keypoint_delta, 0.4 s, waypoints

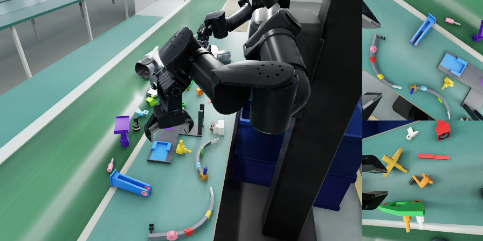R 126 618 1443, 5 98 20, -94 -2 33, 35. L -38 526 651, -4 99 10, 94 0 34, 107. Camera 788, 0 57 82, 100 0 0

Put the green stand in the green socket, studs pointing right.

R424551527523473572511475564 L500500500
